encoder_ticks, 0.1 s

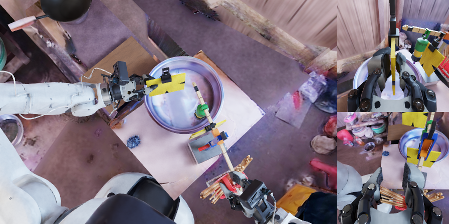R joints -27 7 29 -129 4 -40 21, 311 -153 368, 21 91 -36, 95 -28 -14, 38. L joints -28 -26 64 -108 7 -6 48, 468 192 313, 69 -73 2, -73 -68 7, 6. Camera 236 -1 1176, 19 12 -97, 51 -86 0
1743,2123,2375,580,2088,1588,2288,38,1727,1751,2772,814,2128,1981,2596,6

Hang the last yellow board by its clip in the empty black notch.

1735,2171,2357,565,2057,1591,2264,38,1766,1713,2750,825,2099,2019,2610,0
